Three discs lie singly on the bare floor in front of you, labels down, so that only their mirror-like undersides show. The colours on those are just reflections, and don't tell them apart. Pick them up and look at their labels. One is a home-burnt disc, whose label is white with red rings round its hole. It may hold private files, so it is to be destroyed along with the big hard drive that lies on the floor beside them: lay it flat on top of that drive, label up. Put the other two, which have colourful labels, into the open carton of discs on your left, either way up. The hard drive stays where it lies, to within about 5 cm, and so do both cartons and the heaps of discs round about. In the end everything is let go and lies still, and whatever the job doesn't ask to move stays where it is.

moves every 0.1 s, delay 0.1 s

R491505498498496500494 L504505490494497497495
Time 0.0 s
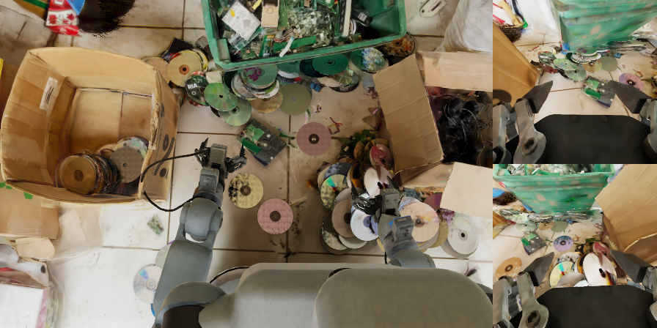C579 R590780293490558581599498514102e616703151 L486783324513560579599498485102e454724177

R482511497497492500494 L508509481488493494495
R469518495495486499484 L515512469482488489486
R460524493493482499487 L519517460476485486489e481498510
R457525493493481499481 L521518456474484485482e444492526
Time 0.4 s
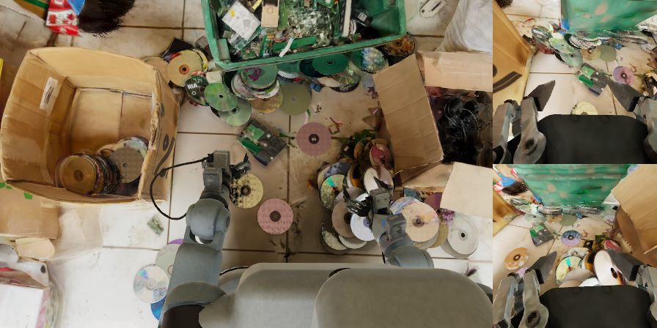C579 R581785291479563575596498528090e621705155 L490788314512574566599484499092e460726176

R457525493493480499487 L521523449470485486488e447495531
R456525493493480499480 L528526441466484484482e477502524
R457525494493481499486 L528527439465483483488e502509516
R457525493493481499480 L527524443467483483482
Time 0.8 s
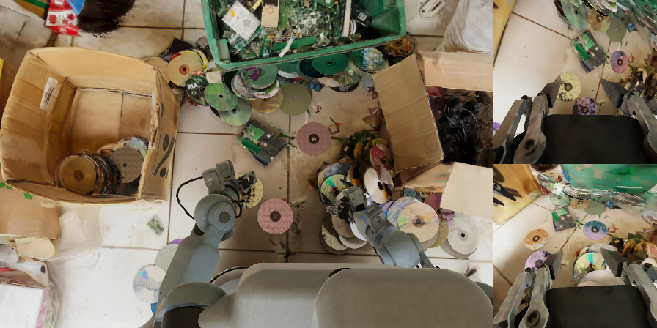C579 R561797288459572556582502557065e630714170 L500798292520592532589469534069e450726183

R458525493493480499486 L522522451470484485488
R458526494493481499481 L518522457473484486483e504506508
R460526495494482499487 L516522459473483487488e488500511
R465528494494484499485 L514527456472485488482
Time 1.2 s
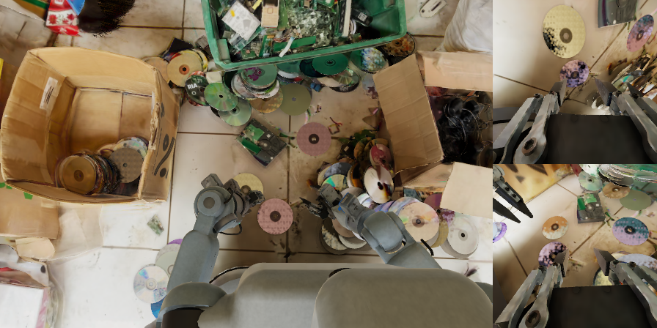C579 R546806285448577538566507575046e632721184 L510805273536593503571470563052e456729184

R469531494495486499490 L518529456473485487488
R478534495497490499491 L514538465477487489487e493501509
R484535494498494499495 L511545474482489492492e486501516
R492529494498497499500 L503540485490495497495
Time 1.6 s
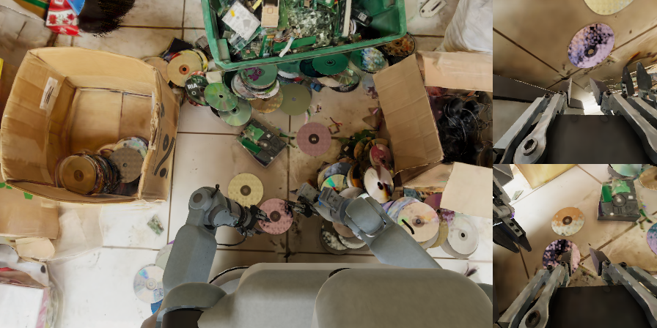C579 R535818283444579525553511584032e629728197 L519816258555582481552484584034e455730187

R495521495 L502530493495499499500
R499511499 L502515501e491501512
R499504499 L501505501e489498508
L498501499
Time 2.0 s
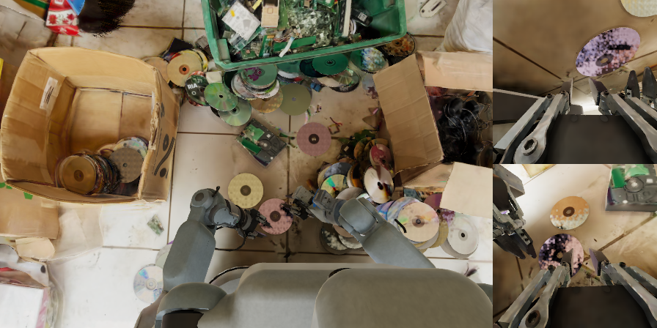C579 R534825281444580522551512585031e626730200 L520826255557579477550489586031e452731192

hold
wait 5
R500510499 L499511502
R500521497 L498521504
R501521495 L499519503e490500515
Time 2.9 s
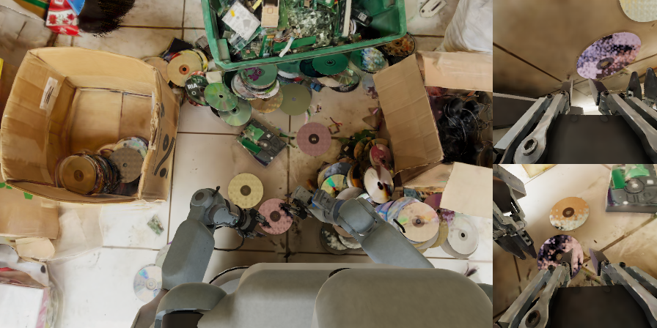C579 R533827282443579523551512585031e626731200 L519829256557579477550489586031e451731194

R501515496 L501512502e485498514
R500508499 L499508501
R500505499 L501505500
R500504499 L501503500
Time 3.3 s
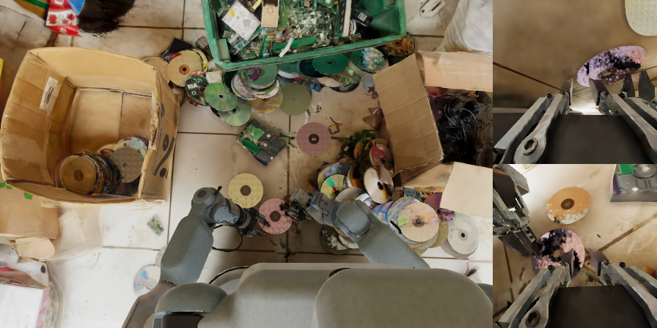C579 R533832280444580522551512585031e624732200 L519834257557579477550489586031e448731199

R500504499 L501503501e490497507
R501503499 L501503500e490497506
R502503498 L498503498
R502503498 L498503499
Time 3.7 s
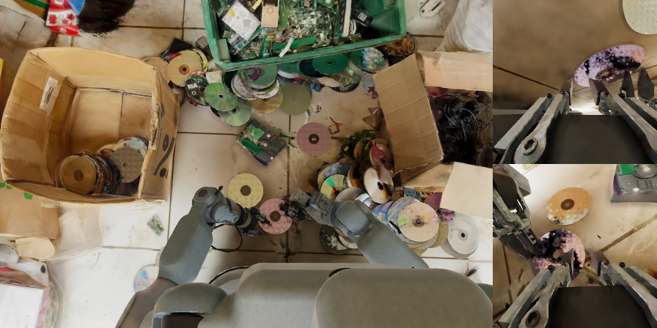C579 R532833281443579523551512585031e623732201 L520834257558578477550489586031e446731201

R502503498 L498503499
R502503498 L498503498
R502503498 L497503498
R502503498 L497503498
R502503498 L498503499
R501502497 L498503499
R500501495 L498502499
R499501493 L498503499
R498501491 L498503499e491497504
R497501491 L498502499e489496505
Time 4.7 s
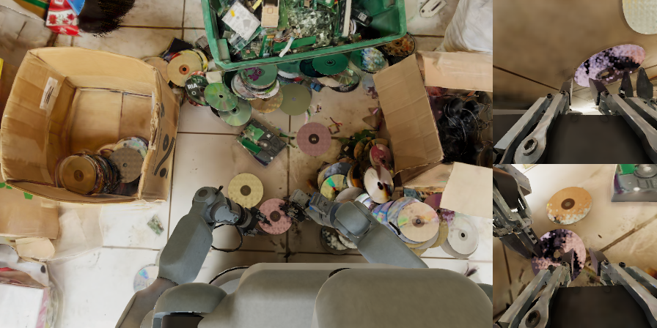C579 R532833280444579523551511585031e623732200 L520834257558578477549489586031e446730201

R497501491 L498502499
R497501491498500501500 L498501501501500500500
R497501491 L499500502
R497501491497500501500 L501500504502500500500
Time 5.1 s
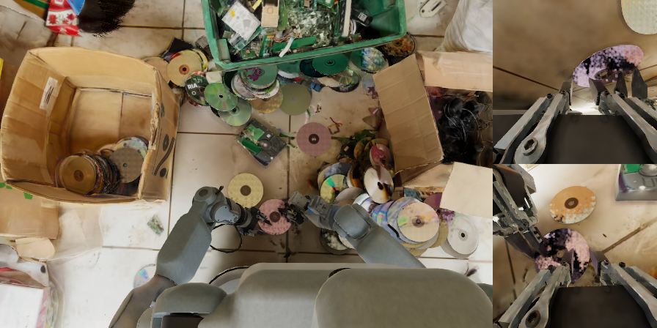C579 R531833278444579523551512585031e623732199 L520834258558578478549488586031e443729203

R496501490497500501500 L502499506e492497506
R496501490497499501500 L502499507502500499500e491497508
R496501489497499501500 L503499509
R496500489497499501500 L503498509
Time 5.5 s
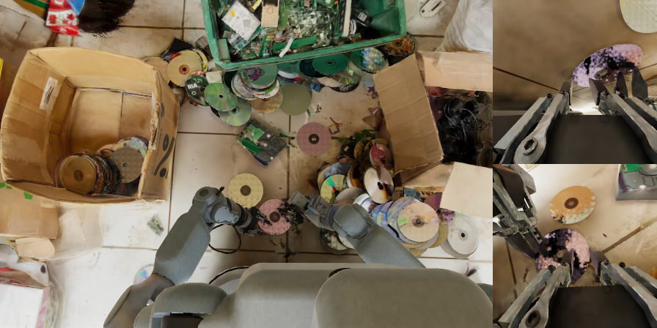C579 R531833278444579523552513585031e623732199 L521834258558578478550487585031e441729204

R496499489 L503497508
R496494490 L503492508
R496490491 L503487509e491495503
R496483492 L504479510e489494502
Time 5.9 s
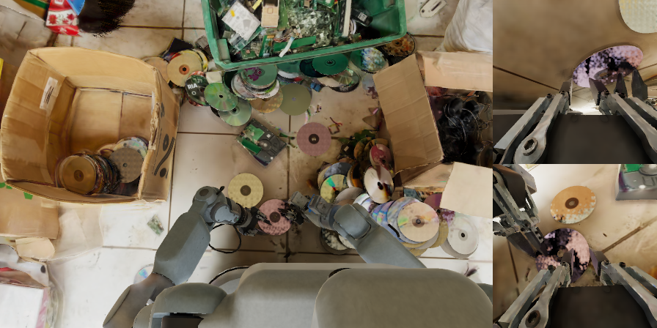C579 R531831278444580522551513585031e624731199 L520833257557579477550488586032e441728204

R497479493 L505475511
R497476494 L507472511
R496475494 L506472511
R495484493 L505481510503499499500
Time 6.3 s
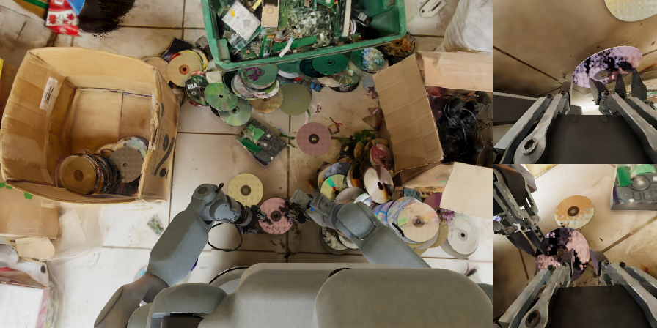C579 R532822278444580522552513585031e626730197 L521824258557579477550488586032e437726204

R495494492 L505490509503499499500
R495499490 L504495507
R496500491 L504496508
R496500491 L504496509
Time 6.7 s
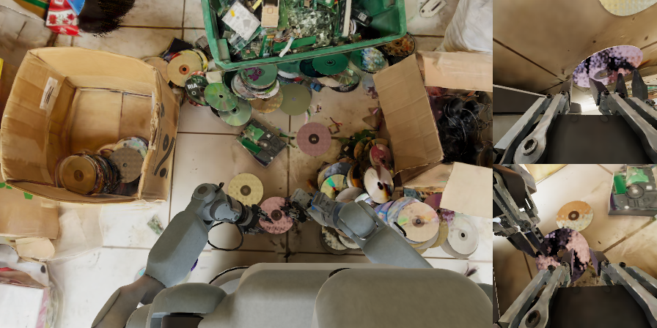C579 R532821279444580522552513585031e627729197 L521822258557579478550488585032e436725203

R496499491 L503496509
R496500491 L503496508
R496500491 L504496509
R495500495 L503496513
R494500499 L502496517
R491499508 L499496526
R490499515 L498496532
R487499524 L496495542
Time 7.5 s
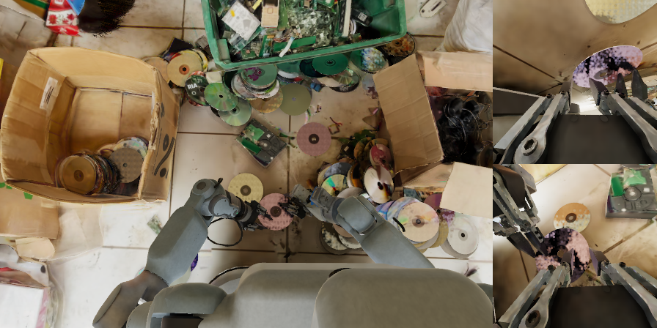C579 R531821283444580522552513585031e625731201 L520822263557579478550488585032e437726207

R486500529 L495496546
R485500532 L493496550
R485500532 L493496549
R485500531 L494496549
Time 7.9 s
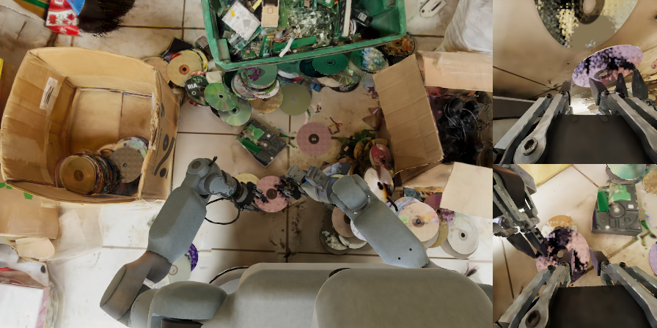C579 R527821300444580522552513585031e619735214 L516822280557579478550487585032e440729219

R486501531 L494496549
R486501531 L494496549
R486502531 L494496548
R486503531 L495497548
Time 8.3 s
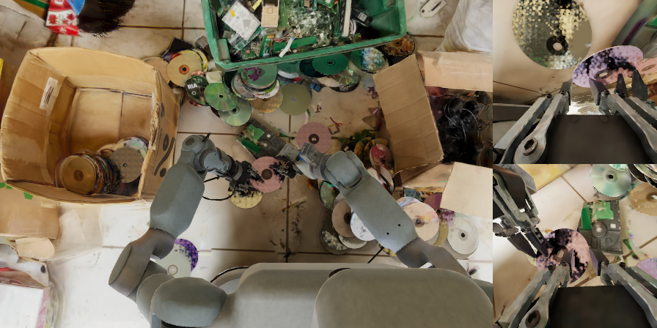C579 R524821314444580522552513584031e614737226 L513822294557579478550487585032e443730230

R485503531 L495498547
R487504525 L496498542
R488504519 L498498536
R490505510e497495521 L501499526e505494524
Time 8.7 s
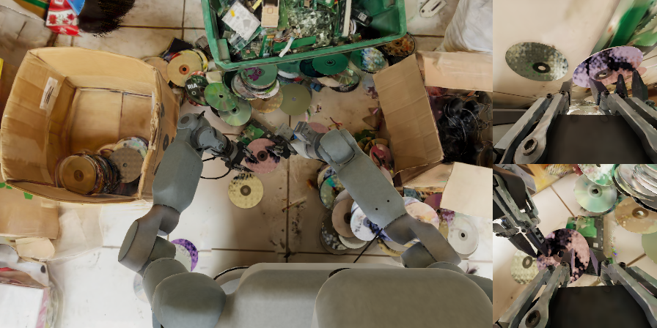C579 R521821329444580522552513584031e607736238 L509823309557579479550487586032e447729243

R492505504e501495517 L502498520e502494518
R494507497 L503500514
R496510493 L504502510
R497507494499499501500 L504502504500499499500
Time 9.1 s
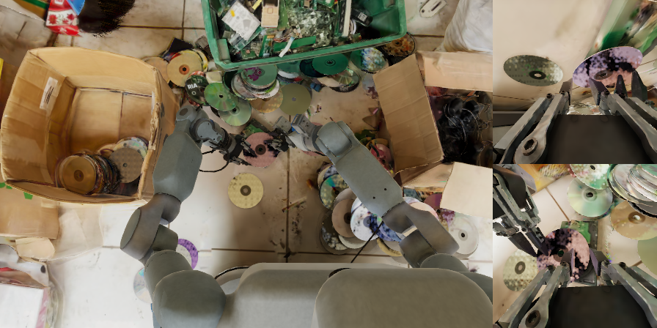C579 R520823333443580522552514585031e606735245 L508825313557579478550488586032e448728248

R499504498500499500500 L501501501
R501501503501499500500e507496508 L499500497499500500500
R504500507502500500500e508495510 L496501493
R512491508500505499500 L495502489516497502500
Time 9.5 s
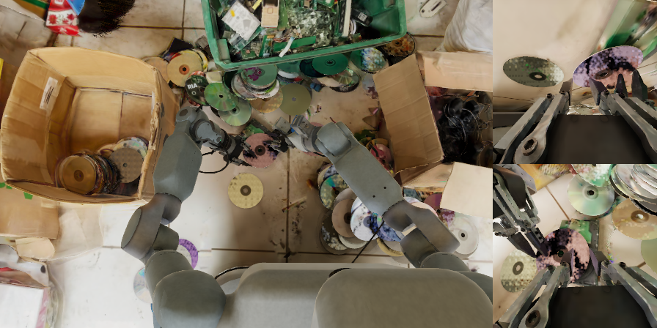C579 R520824334443579522551513585031e607734245 L508826313557579478549488586032e447728245

R516481507498510501500 L494502486534493504500
R524473498497522504500 L499500479539493501500
R534473489495533504500 L507498483539492497500e477488415
R537474479494536505500 L503501488538490496500e494490431
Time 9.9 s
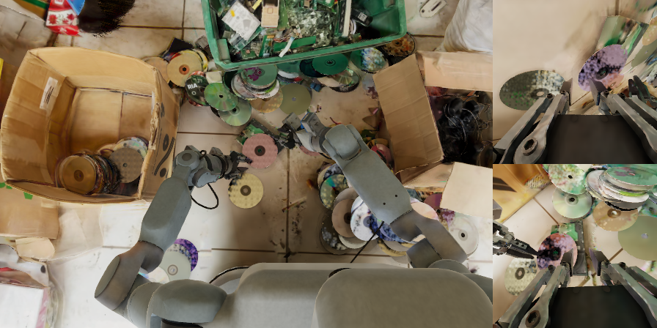C579 R529818335449580533570517569031e612735237 L505828312554581524541450577031e436727218

R536472480495534505500 L499505488539490497500
R537472479495534504500 L499507488531491497500
R534472478494534505500e491503442 L498510487522493497500
R527476484496528505500e489502457 L498510491509496499500
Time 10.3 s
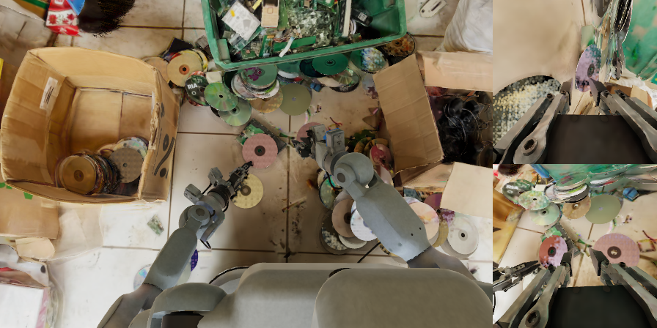C579 R545808327466581548594525523031e619735217 L505827312551554566529416546031e438726199

R521480490498521504500 L497508495
R510490495499511502500 L499501501
R503495499500503501500e501499497
R502498501e505499502
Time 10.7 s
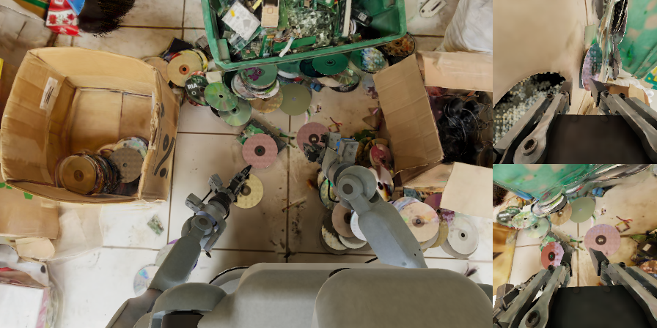C579 R551803323475581553596530499031e614736205 L504829310550551570528414543031e441727197

R501499501
hold
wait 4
L503500506
L507501512
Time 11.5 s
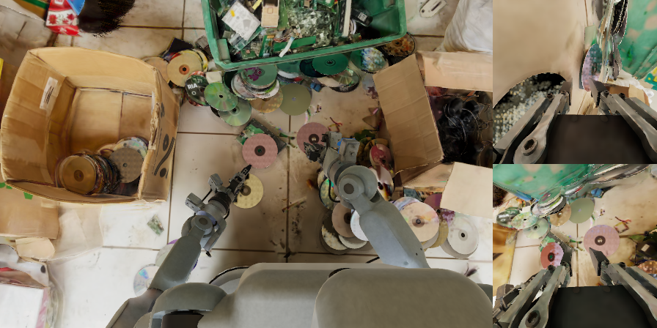C579 R551802323476581553596529499031e615736205 L504830311550552570528414543031e441727198

L510500515
L511500514
L509501509
L507500506
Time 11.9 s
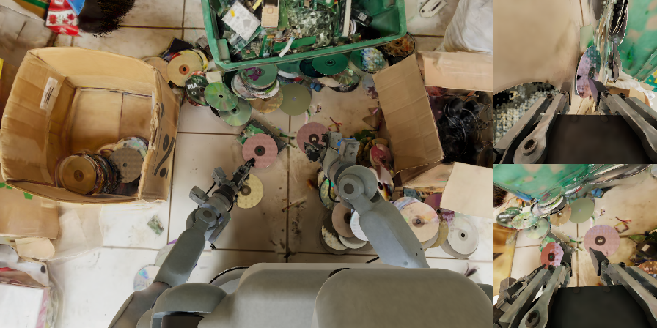C579 R551802323476581553596530499031e615736205 L507830316549551570528414543031e443729201

L504496501500501500489
L502490498500501500489
L502482499500501500481
L502477500500500500486
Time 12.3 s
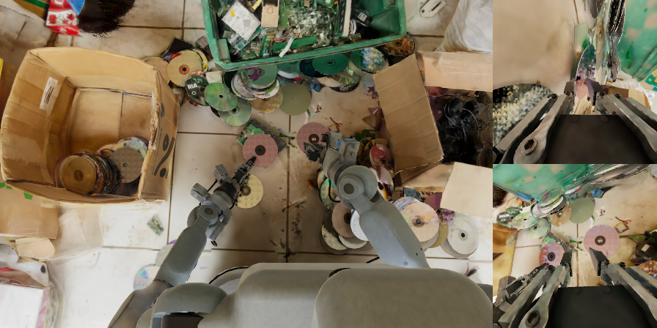C579 R551802323476581553596530499031e615736205 L508827317550552570528414543020e443729201

L503469503501500499484
L505465503501501499491
L503471502
L502478500e497495489
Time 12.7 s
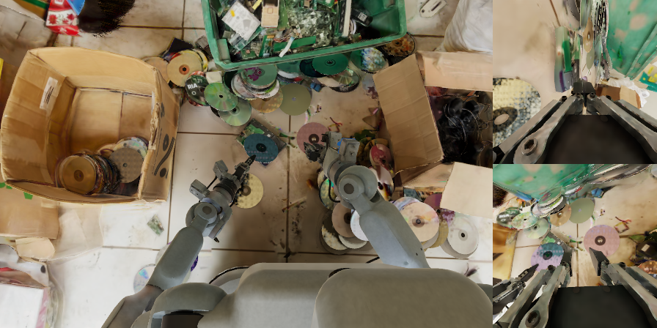C579 R551802323476581553596530499031e615736205 L509816319550551570528414543002e439726198

L502484499505505507500e496495494
L502487500511509513500
L502487499517516522500
L504484498521522530500
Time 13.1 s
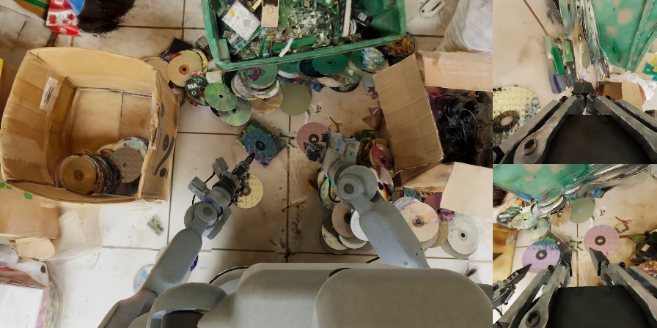C579 R551802323476581553596530499031e615736205 L508811319549552571546416530001e435723197

L505480499522524531500
L506480499522524531500
L505485498523524531500
L505487498523524531500
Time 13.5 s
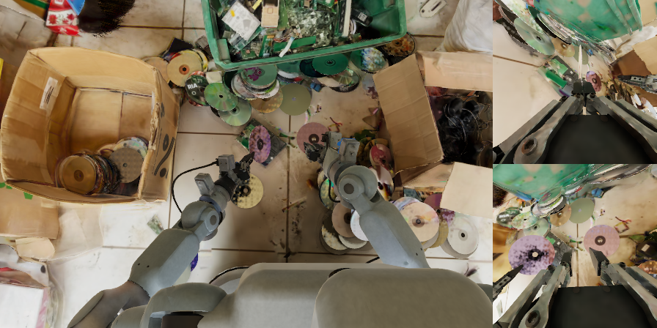C579 R551802323476581553596530499031e615736205 L508804319548551571583446483001e425717203

L504494497522523532500
L504497498522523531500e491493513
L505499498521523531500e493494512
L502500498521523532500
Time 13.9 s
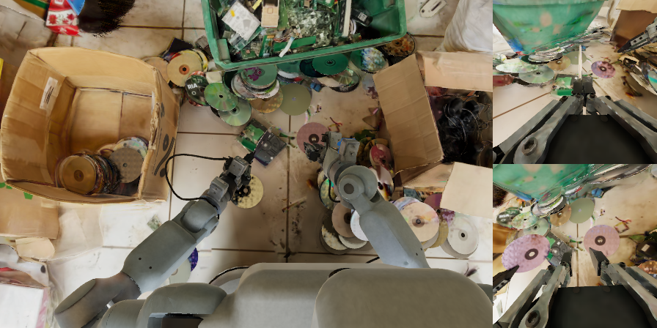C579 R551802323476581553596530499031e615736205 L508802320548550572583501444001e420713209

L502499498522523532500
L502500498522523532500
L503501497522523531500
L502500498522523531500
